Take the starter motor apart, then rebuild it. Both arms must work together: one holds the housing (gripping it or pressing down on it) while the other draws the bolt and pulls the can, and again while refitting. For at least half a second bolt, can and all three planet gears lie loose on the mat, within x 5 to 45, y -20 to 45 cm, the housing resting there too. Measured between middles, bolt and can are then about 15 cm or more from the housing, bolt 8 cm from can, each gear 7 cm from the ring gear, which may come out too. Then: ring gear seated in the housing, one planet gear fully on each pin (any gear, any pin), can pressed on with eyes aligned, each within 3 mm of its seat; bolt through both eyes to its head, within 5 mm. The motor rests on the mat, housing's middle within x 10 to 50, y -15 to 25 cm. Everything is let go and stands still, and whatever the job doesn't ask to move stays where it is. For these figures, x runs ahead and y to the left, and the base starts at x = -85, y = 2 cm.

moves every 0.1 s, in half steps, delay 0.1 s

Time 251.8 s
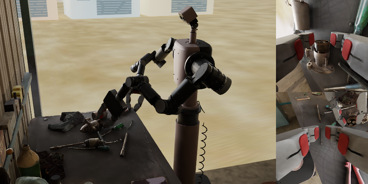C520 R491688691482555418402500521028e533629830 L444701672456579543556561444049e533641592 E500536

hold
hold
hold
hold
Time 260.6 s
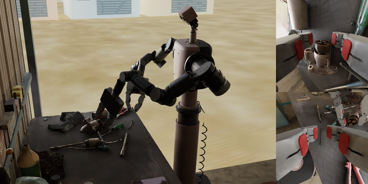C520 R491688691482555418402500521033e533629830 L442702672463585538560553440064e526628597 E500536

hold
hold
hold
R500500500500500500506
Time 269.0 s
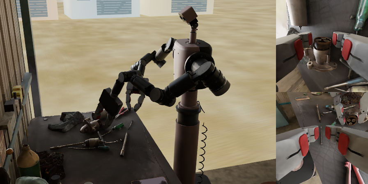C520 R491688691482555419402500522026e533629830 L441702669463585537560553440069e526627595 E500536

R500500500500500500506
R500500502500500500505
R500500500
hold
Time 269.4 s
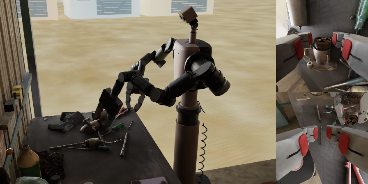C520 R491688691482555418402500522030e533629830 L441702669463585537560553440069e526627595 E500536

hold
R500502502500500500505
R500500500500500500506
hold
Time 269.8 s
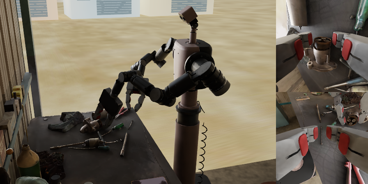C520 R491688691482555418402500521033e533629830 L441702669463585537560553440069e526627595 E500536

hold
hold
hold
R500500500500500500505
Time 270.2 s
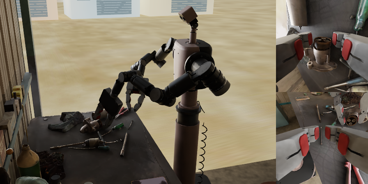C520 R491688691482555418402500522025e533629830 L441702669463585537560553440069e526627595 E500536

R500500500500500500506
hold
hold
hold
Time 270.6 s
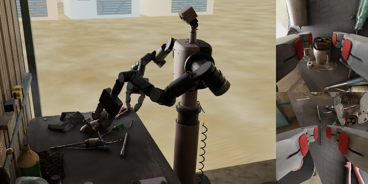C520 R491688691482555418402500522029e533629830 L441702669463585537560553440069e526627595 E500536

hold
R500502500500500500505
R500502502500500500506
hold
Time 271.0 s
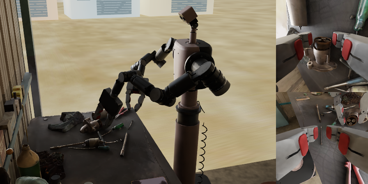C520 R491688691482555418402500521033e533629830 L441702669463585537560553440069e526627595 E500536

hold
hold
hold
R500500500500500500506
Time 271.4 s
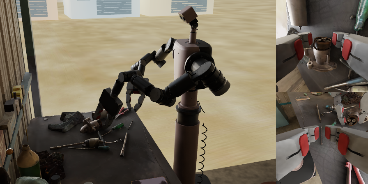C520 R491688691482555418402500521026e533629830 L441702669463585537560553440069e526627595 E500536

R500500500500500500506
hold
hold
hold
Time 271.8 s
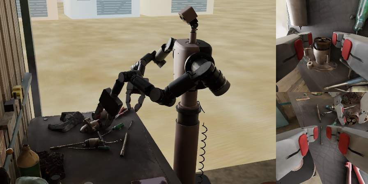C520 R491688691482555418402500521030e533629830 L441702669463585537560553440069e526627595 E500536

hold
R500500500500500500505
R502500500500500500506
hold
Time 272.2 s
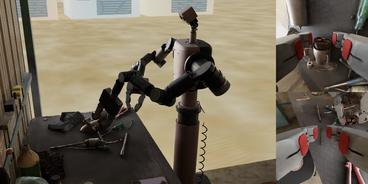C520 R491688691482555418402500521033e533629830 L441702669463585537560553440069e526627595 E500536

hold
hold
hold
R500500500500500500505
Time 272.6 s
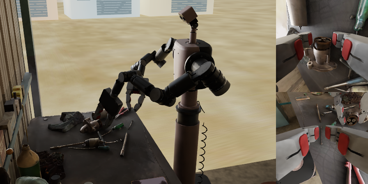C520 R491688691482555418402500521026e533629830 L441702669463585537560553440069e526627595 E500536

R500500500500500500506
hold
hold
hold
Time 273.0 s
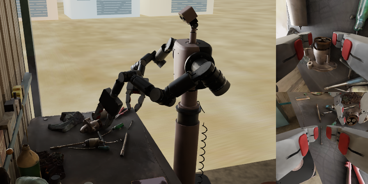C520 R491688691482555418402500521031e533629830 L441702669463585537560553440069e526627595 E500536

hold
R500502500500500500507
R500500500500500500505
hold
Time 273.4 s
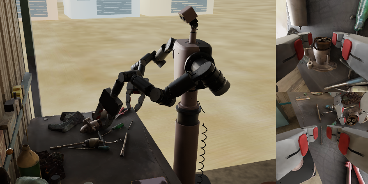C520 R491688691482555418402500521033e533629830 L441702669463585537560553440069e526627595 E500536

hold
hold
hold
R498500500500500500506
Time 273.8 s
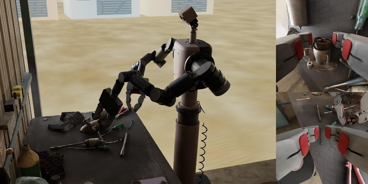C520 R491688691482555418402500521027e533629830 L441702669463585537560553440069e526627595 E500536

R500500500500500500505
hold
hold
hold
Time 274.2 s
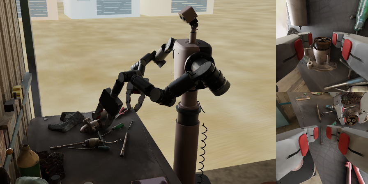C520 R491688691482555418402500521030e533629830 L441702669463585537560553440069e526627595 E500536

hold
R500500500500500500505
R500502500500500500506
hold
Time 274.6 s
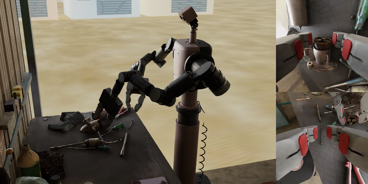C520 R491688691482555418402500521033e533629830 L441702669463585537560553440069e526627595 E500536

hold
hold
hold
R500500500500500500505
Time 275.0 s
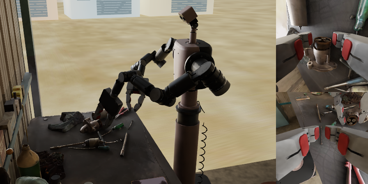C520 R491688691482555418402500521026e533629830 L441702669463585537560553440069e526627595 E500536

R500500500500500500506
hold
hold
hold
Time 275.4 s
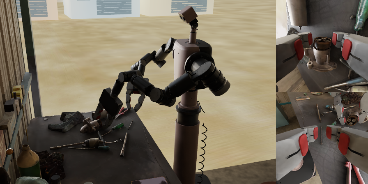C520 R491688691482555418402500521029e533629830 L441702669463585537560553440069e526627595 E500536

hold
R500500500500500500506
R500500500500500500506
hold
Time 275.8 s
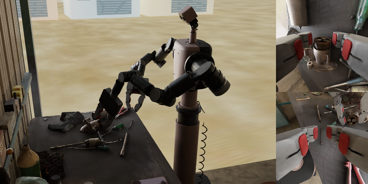C520 R491688691482555418402500521033e533629830 L441702669463585537560553440069e526627595 E500536

hold
hold
hold
R500500500500500500505
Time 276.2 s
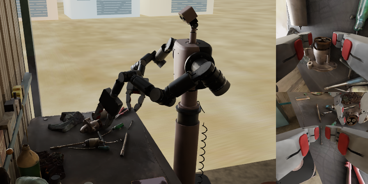C520 R491688691482555418402500521025e533629830 L441702669463585537560553440069e526627595 E500536

R500500500500500500506
hold
hold
hold
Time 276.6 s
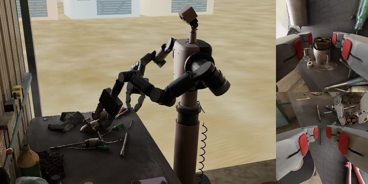C520 R491688691482555418402500521032e533629830 L441702669463585537560553440069e526627595 E500536

L500500500500500500488
R500500500500500500505 L500502500500500500488
R500502500500500500506 L500502500500500500495
R500502500500500500505 L500500500500500500491
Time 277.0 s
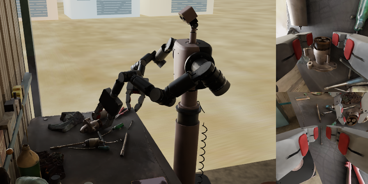C520 R491688691482555418402500521032e533629830 L440702669463585537560553440052e526627595 E500536

L500500498500500500507
hold
hold
L500502500500500500506
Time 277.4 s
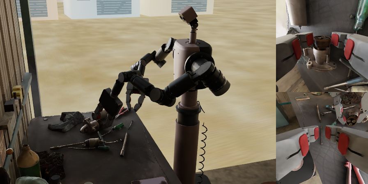C520 R491688691482555418402500521026e533629830 L441702669463585537560553440045e526627595 E500536

R500500500500500500506
R500500500500500500505
hold
hold
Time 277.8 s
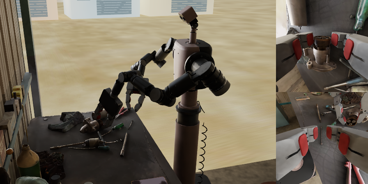C520 R491688691482555418402500521032e533629830 L441702669463585537560553440047e526627595 E500536

hold
hold
R500500500500500500505
R500500500500500500507
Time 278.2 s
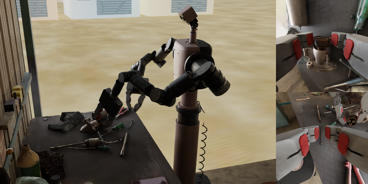C520 R491688691482555418402500521029e533629830 L441702669463585537560553440047e526627595 E500536

hold
hold
hold
hold
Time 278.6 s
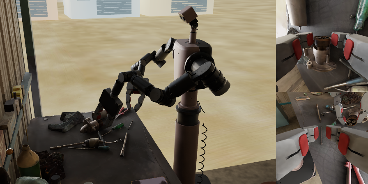C520 R491688691482555418402500521028e533629830 L441702669463585537560553440047e526627595 E500536

hold
R500500500500500500506
hold
hold
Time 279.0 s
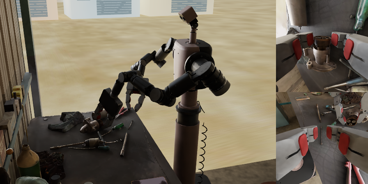C520 R491688691482555418402500521034e533629830 L441702669463585537560553440047e526627595 E500536

hold
hold
hold
R500500500500500500506
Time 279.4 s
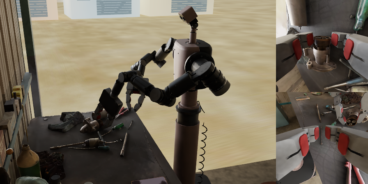C520 R491688691482555418402500521028e533629830 L441702669463585537560553440047e526627595 E500536

hold
hold
hold
hold
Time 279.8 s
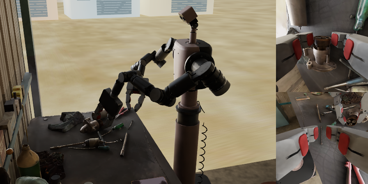C520 R491688691482555418402500521029e533629830 L441702669463585537560553440047e526627595 E500536

hold
R500500500500500500506
R500500500500500500506
hold
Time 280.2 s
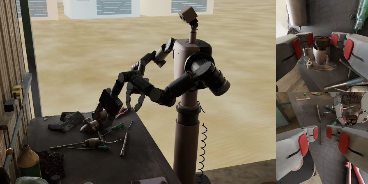C520 R491688691482555418402500521033e533629830 L441702669463585537560553440047e526627595 E500536

hold
hold
hold
R500500500500500500505
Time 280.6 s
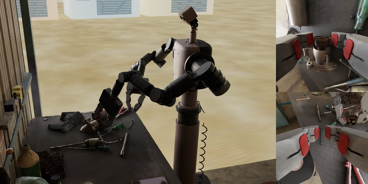C520 R491688691482555418402500521026e533629830 L441702669463585537560553440047e526627595 E500536

R500502500500500500506
hold
hold
hold
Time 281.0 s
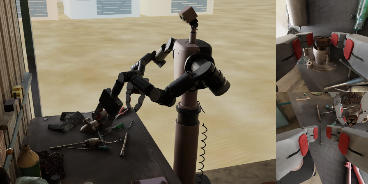C520 R491688691482555418402500521032e533629830 L441702669463585537560553440047e526627595 E500536

L504500504
R500500500500500500505 L507498509
R500500500500500500506 L509500509
L507500509
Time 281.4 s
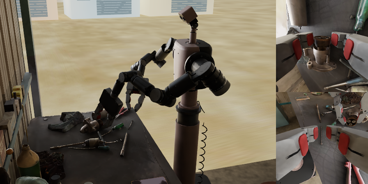C520 R491688691482555418402500521032e533629830 L441702669462585537560553440046e526628595 E500536

L507500509
L509500509
L505500506
R500500500500500500505
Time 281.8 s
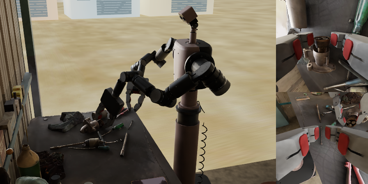C520 R491688691482555418402500521026e533629830 L442702671462585537560553440047e527629596 E500536

R500500500500500500506
hold
hold
hold
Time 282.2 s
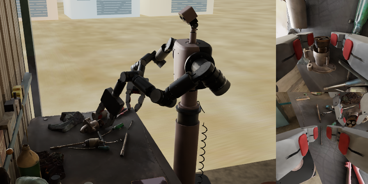C520 R491688691482555418402500521033e533629830 L442702671462585537560553440047e527629596 E500536

hold
hold
R500500500500500500506
hold
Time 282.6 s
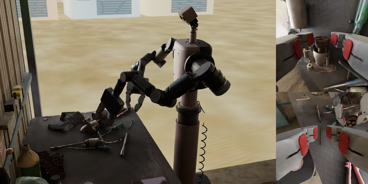C520 R491688691482555418402500521033e533629830 L442702671462585537560553440047e527629596 E500536

hold
hold
hold
hold
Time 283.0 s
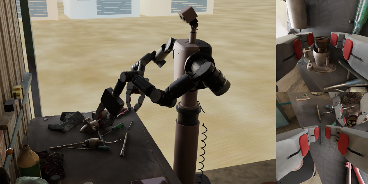C520 R491688691482555418402500521026e533629830 L442702671462585537560553440047e527629596 E500536

R500502502502500500507
R500500500500500500506
R500500500
hold
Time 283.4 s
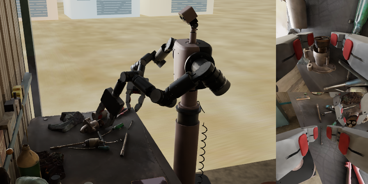C520 R491688691482555418402500521032e532629830 L442702671462585537560553440047e527629596 E500536

hold
hold
R500500500500500500506
R500500500500500500505
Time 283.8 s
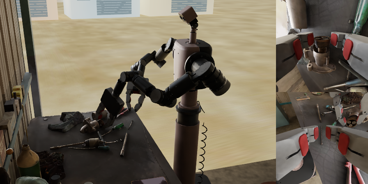C520 R491688691482555418402500521031e533629830 L442702671462585537560553440047e527629596 E500536

hold
hold
hold
hold
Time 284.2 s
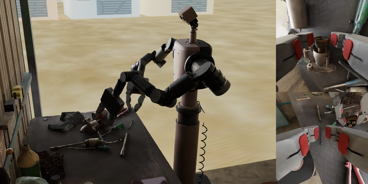C520 R491688691482555418402500521026e533629830 L442702671462585537560553440047e527629596 E500536

R500500500500500500506
R500500500500500500506
hold
hold
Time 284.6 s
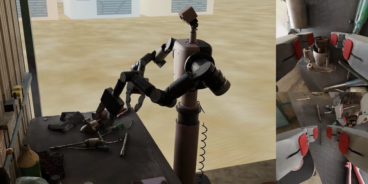C520 R491688691482555418402500521032e533629830 L442702671462585537560553440047e527629596 E500536

hold
hold
R500500500500500500506
R500500500500500500506
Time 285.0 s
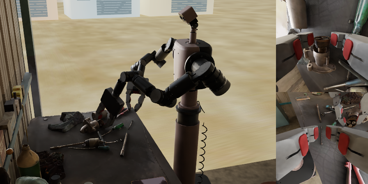C520 R491688691482555418402500521031e533629830 L442702671462585537560553440047e527629596 E500536

hold
hold
hold
hold
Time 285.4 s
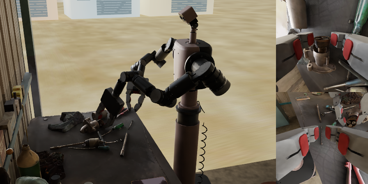C520 R491688691482555418402500521027e533629830 L442702671462585537560553440047e527629596 E500536

R500500500500500500506
R500500500500500500505
hold
hold
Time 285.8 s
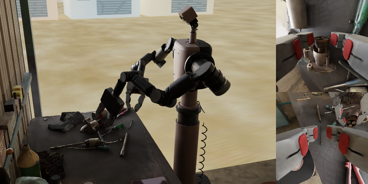C520 R491688691482555418402500521033e533629830 L442702671462585537560553440047e527629596 E500536

hold
hold
R500502500500500500505
R500502500500500500506
